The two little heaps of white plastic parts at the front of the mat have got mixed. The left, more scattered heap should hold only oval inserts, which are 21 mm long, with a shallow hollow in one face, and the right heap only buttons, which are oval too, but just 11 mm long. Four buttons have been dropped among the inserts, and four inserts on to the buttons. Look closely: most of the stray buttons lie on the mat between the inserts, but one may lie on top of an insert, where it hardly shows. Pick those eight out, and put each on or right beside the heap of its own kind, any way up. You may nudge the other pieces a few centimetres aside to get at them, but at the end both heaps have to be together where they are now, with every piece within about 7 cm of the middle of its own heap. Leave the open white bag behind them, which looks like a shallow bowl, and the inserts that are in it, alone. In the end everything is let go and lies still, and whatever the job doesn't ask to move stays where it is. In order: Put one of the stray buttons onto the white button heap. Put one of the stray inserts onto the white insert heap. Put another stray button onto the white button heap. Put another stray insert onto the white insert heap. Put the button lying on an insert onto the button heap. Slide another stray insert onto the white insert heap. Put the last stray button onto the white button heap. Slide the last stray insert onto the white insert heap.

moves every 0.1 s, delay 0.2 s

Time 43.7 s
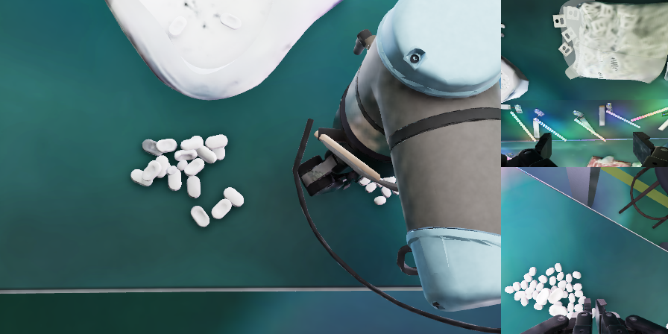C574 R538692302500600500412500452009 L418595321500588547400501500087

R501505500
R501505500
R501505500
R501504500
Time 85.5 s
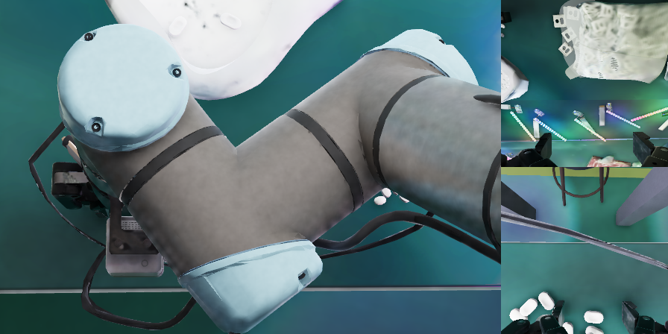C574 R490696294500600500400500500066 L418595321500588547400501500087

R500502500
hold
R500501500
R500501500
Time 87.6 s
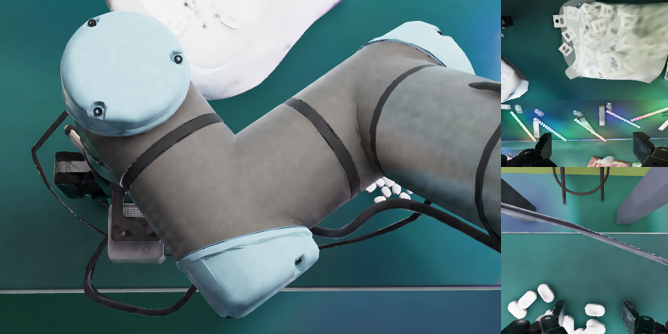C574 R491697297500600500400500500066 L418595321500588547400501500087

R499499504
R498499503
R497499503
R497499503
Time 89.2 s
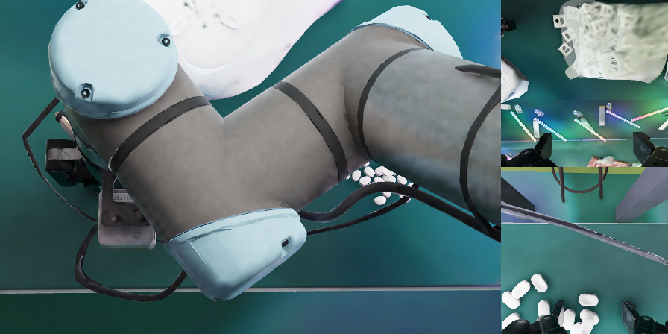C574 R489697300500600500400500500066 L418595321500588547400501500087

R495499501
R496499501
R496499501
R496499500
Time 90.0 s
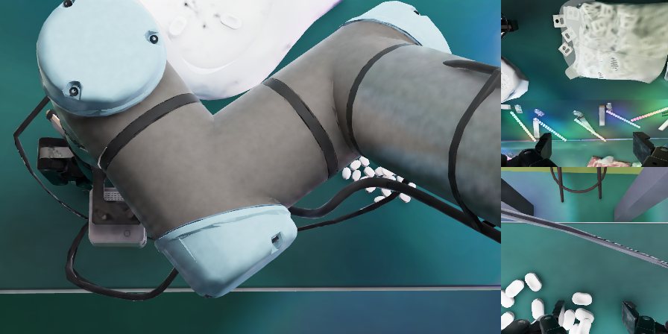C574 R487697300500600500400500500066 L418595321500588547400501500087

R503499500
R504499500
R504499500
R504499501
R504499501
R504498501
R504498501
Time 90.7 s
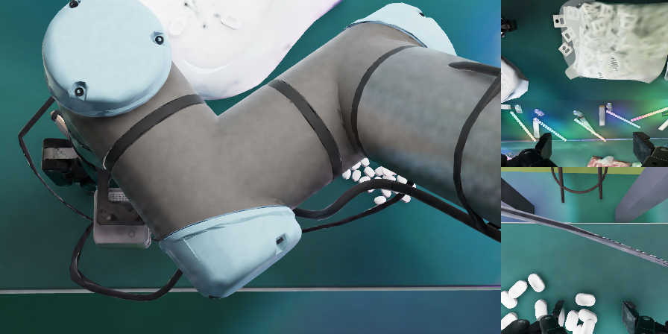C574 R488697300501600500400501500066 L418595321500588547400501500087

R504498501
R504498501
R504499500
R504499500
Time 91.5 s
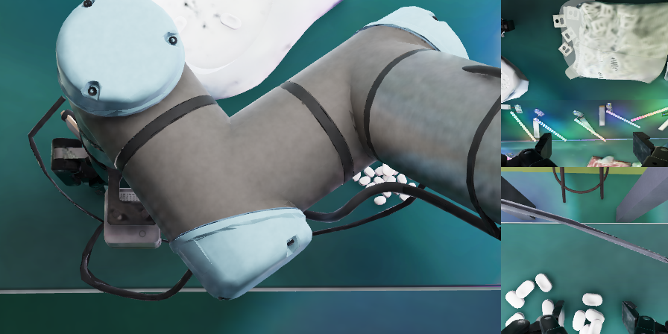C574 R490697300501600500400501500066 L418595321500588547400501500087

R504499501
R504498501
R504498500
R504498500
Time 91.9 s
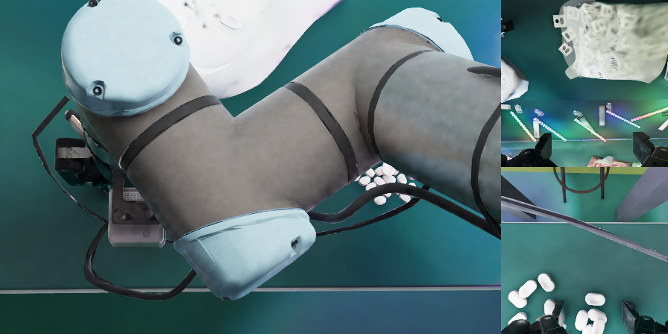C574 R491697300501600500400501500066 L418595321500588547400501500087

R504499500
R504499501
R504499501
R504499501
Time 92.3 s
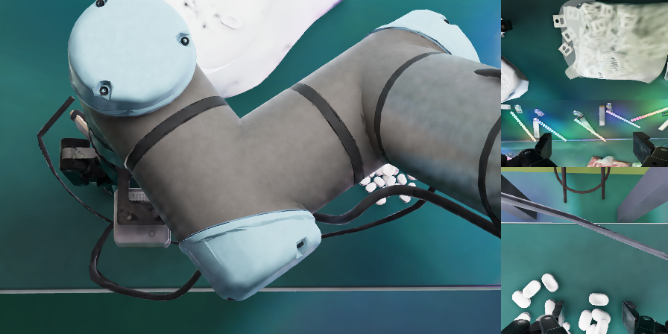C574 R492697300501600500400501500066 L418595321500588547400501500087

R503499501
R503499502
R502499503
R502499503
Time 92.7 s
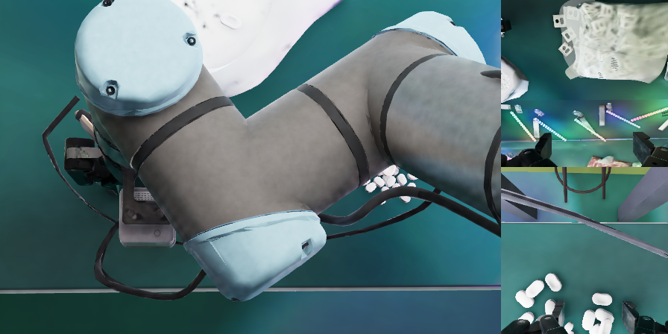C574 R493697300501600500400501500066 L418595321500588547400501500087

R502499504
R502499503
R502499504
R502499504
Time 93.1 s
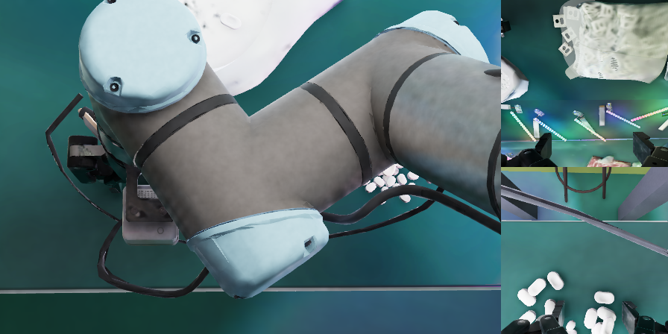C574 R493697300501600500400501500066 L418595321500588547400501500087

R501499504
R501499504
R500499503
R500499502
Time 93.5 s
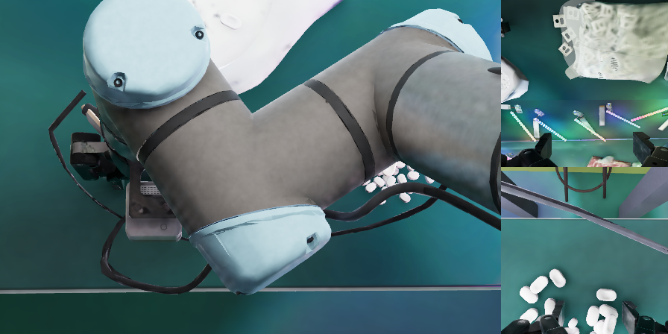C574 R494697301500600500400500500066 L418595321500588547400501500087

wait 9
R500492500
R500484500
R502479500500498500500
R505476501500496501500
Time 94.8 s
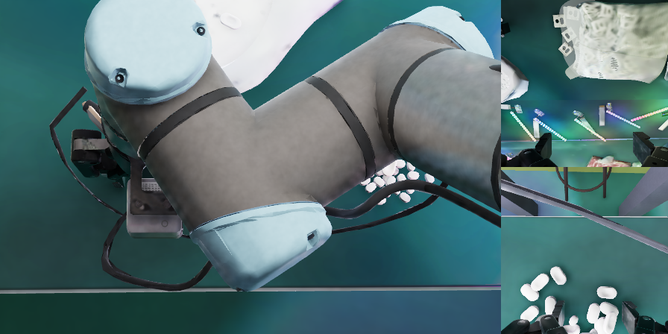C574 R494696302500600500400500500066 L418595321500588547400501500087

R507481502500496501500
R509486502
R509491502
R509495502
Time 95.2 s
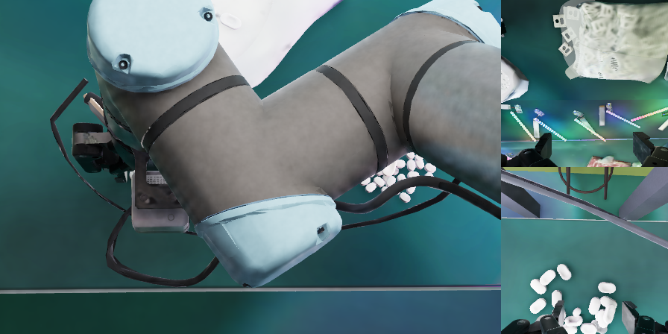C574 R495691302500600500400500497066 L418595321500588547400501500087

R508498501
R507500501500500500460
R506500500500500500460
R506501500500500500460
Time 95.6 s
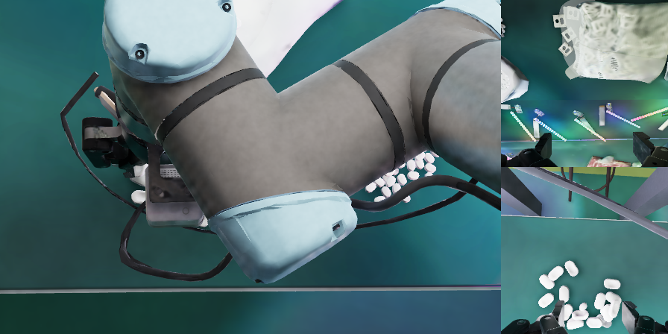C574 R497690303500600500400500496066 L418595321500588547400501500087

R505501500
R505501501500500500469
R504501500500500500483
R504502500
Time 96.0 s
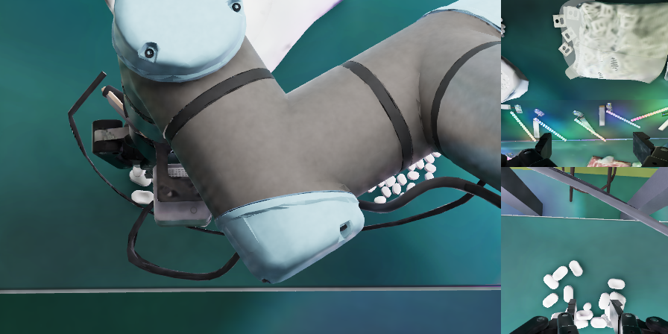C574 R498690303500600500400500496034 L418595321500588547400501500087

R503503500
R503503500
R502503500
R502504500
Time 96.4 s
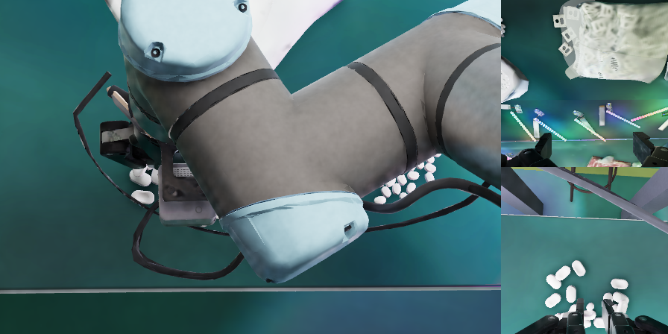C574 R499690303500600500400500496024 L418595321500588547400501500087

R501505500
R501505499
R501506499
R501505499
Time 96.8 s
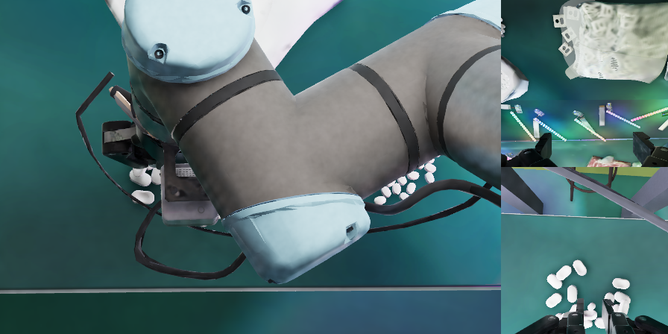C574 R499691303500600500400500496024 L418595321500588547400501500087

R501504499
R501503499
R500502499
hold
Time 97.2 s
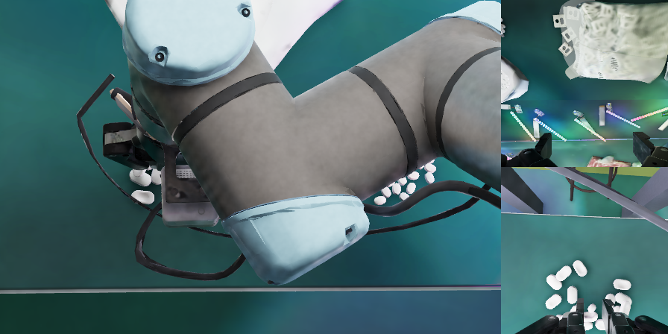C574 R499692303500600500400500496024 L418595321500588547400501500087

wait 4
R500500499
R501500499
R501500498
R501501498500500500490
R500502499500500500490
R500502500500500500490
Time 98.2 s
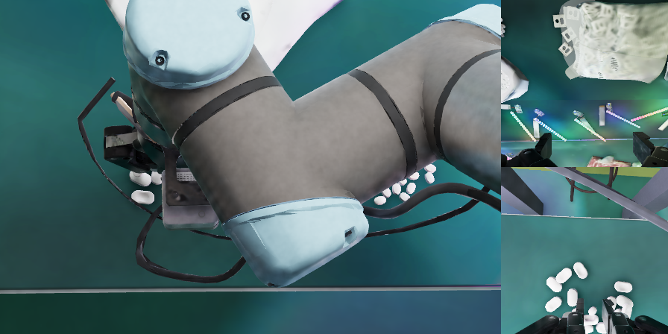C574 R500692302500600500400500496024 L418595321500588547400501500087

R500502500
R500503500
R500504500
R500504500
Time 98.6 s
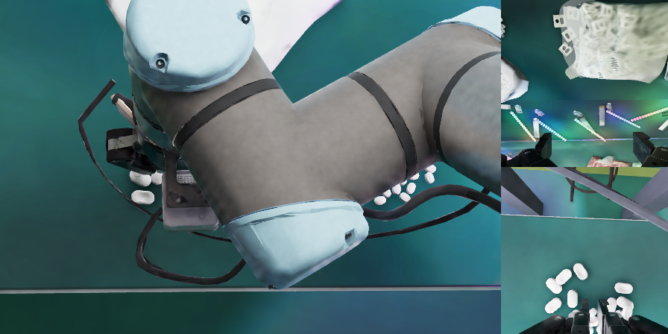C574 R500693302500600500400500496014 L418595321500588547400501500087

R500504500
R500504500
R500503500
R500503500
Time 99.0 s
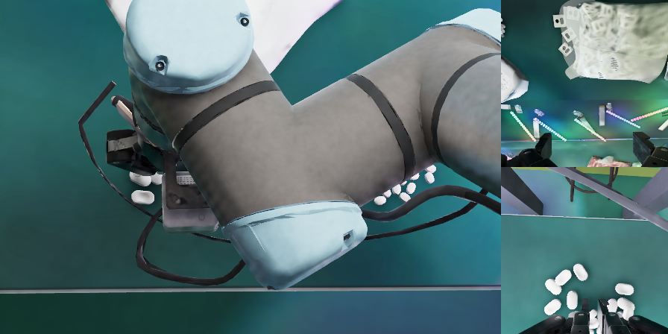C574 R500694302500600500400500496014 L418595321500588547400501500087

R500502500
R500502500
R500502500
R500502501
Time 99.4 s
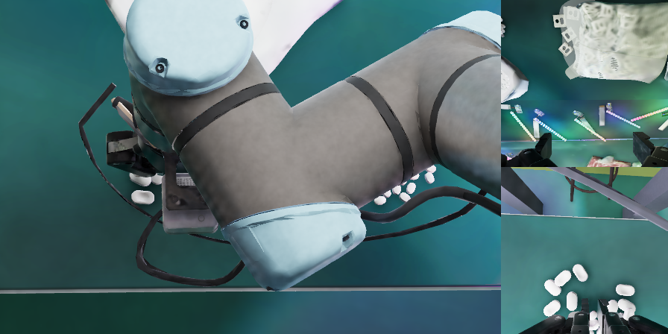C574 R500694302500600500400500496014 L418595321500588547400501500087

R500502501
hold
R500502500
hold
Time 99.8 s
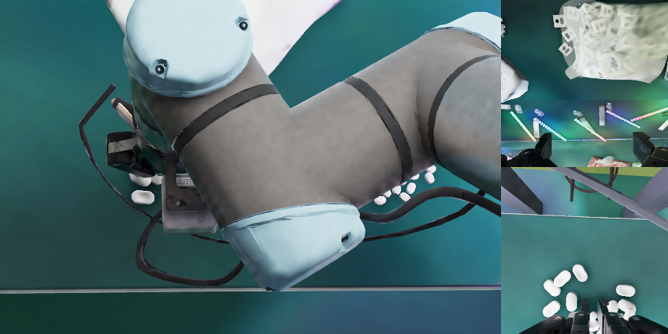C574 R499695302500600500400500496014 L418595321500588547400501500087

R500501501
R500501502
R500500503
R500500504
R500499505
R500499505
R500499504
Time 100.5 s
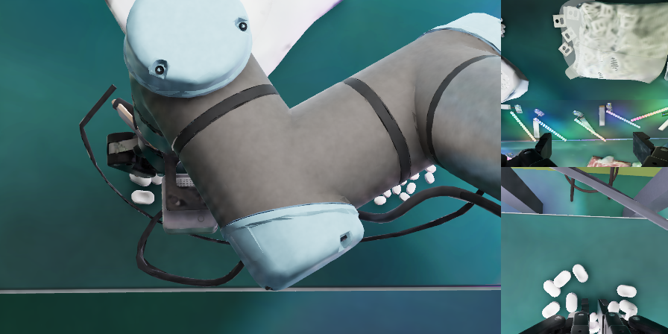C574 R500696302500600500400500496014 L418595321500588547400501500087

R500499502
R500499502501500500487
R500499501501500500487
R500499501501500500487
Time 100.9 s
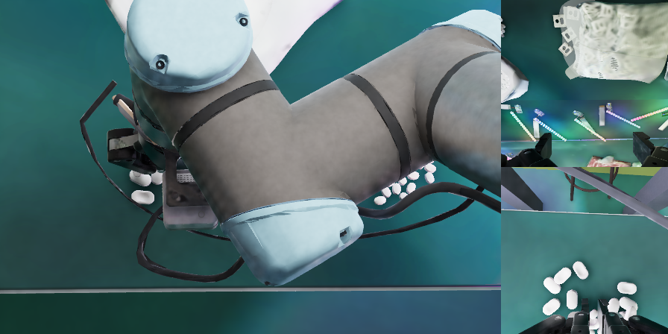C574 R500695303500600500400500496014 L418595321500588547400501500087

hold
R500500500500500500492
R500500499500500500492
R500500499500500500492
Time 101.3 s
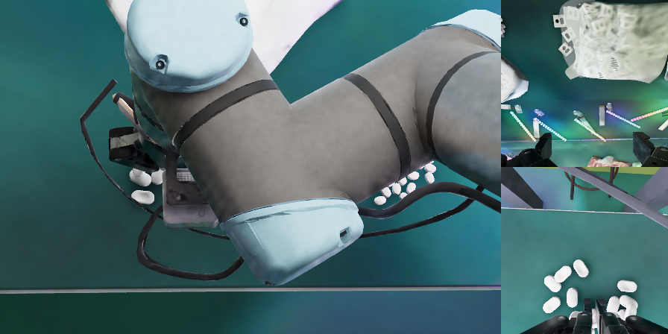C574 R500695303500600500400500496008 L418595321500588547400501500087

hold
R500492499
R500484499
R503480500499501500492
R505478502500502500492
R510483503
R515489504500503500492
R519494505500504500492
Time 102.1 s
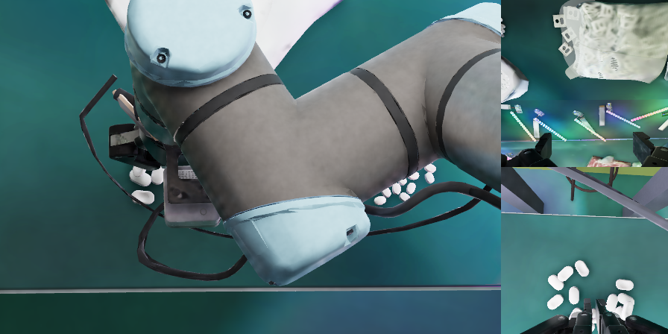C574 R500691303500600500400500497008 L418595321500588547400501500087

R523497505500504500492
R524499505500504500492
R525500505500504500492
R525500505500503500492
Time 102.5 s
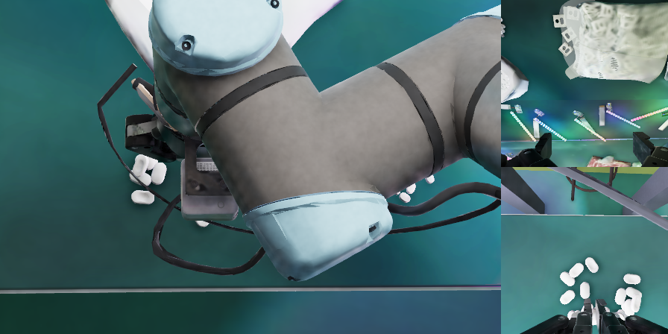C574 R504689304500600501400500500008 L418595321500588547400501500087

R523500505500503500492
R523500505499503500492
R523500505499503500492
R524500505500504500492
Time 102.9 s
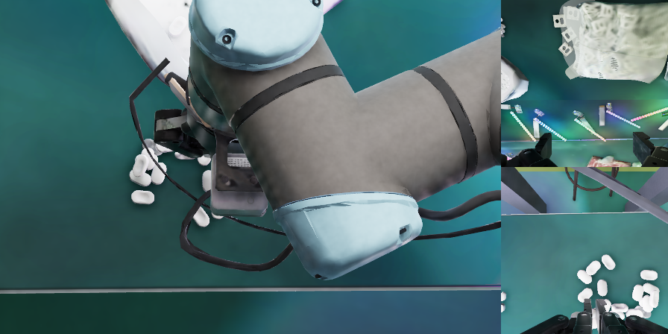C574 R510689305500600501400500503009 L418595321500588547400501500087

R525500505500504500492
R525500505500504500492
R525500506500504500492
R525500506500503500492
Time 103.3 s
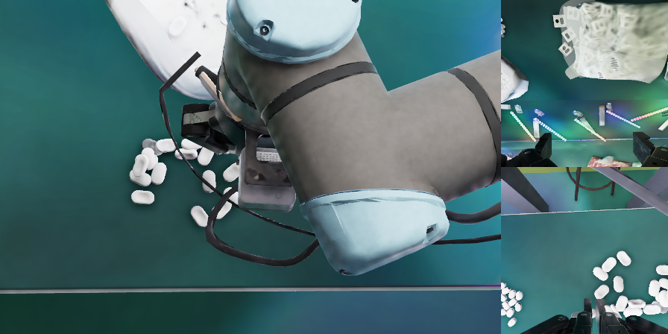C574 R516689306500600500400500506009 L418595321500588547400501500087

R523500505500503500492
R523501505500503500492
R523501505500503500492
R524501505500503500492
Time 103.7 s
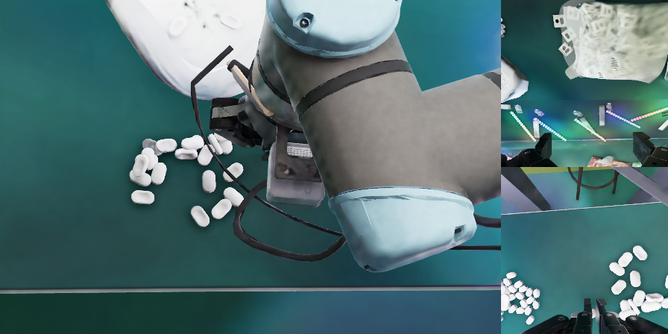C574 R521689307500600500400500509009 L418595321500588547400501500087

R524500505500504500492
R525500505500504500492
R525500505500504500492
R525500506500504500492
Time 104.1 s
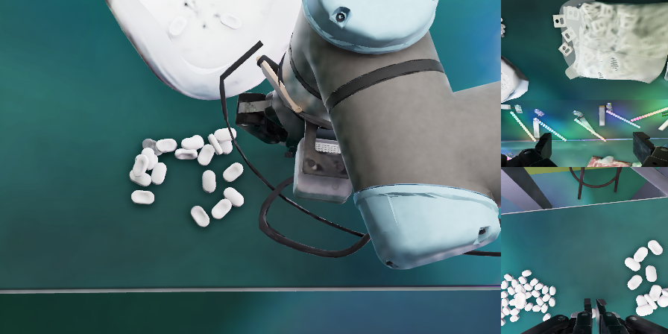C574 R528689308500600500401500512009 L418595321500588547400501500087

R523500505500503500492
R523500505500503500492
R523500505500503500492
R524500505500503500492
